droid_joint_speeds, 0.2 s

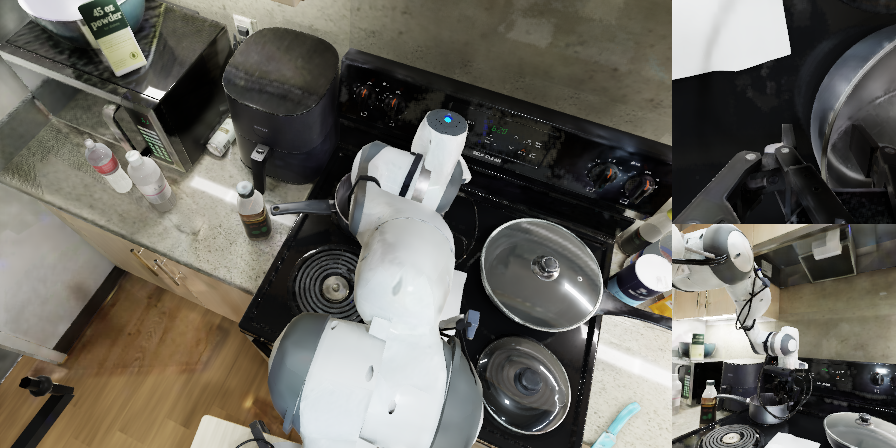R joints -4 26 1 -100 3 125 11, 657 -31 136, -1 4 -100, 25 97 3, 45. Camera 148 8 1036, 45 12 -89, 26 -97 0

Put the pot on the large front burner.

[0.00, 0.04, 0.00, -0.03, 0.00, 0.06, 0.00, 0.48]
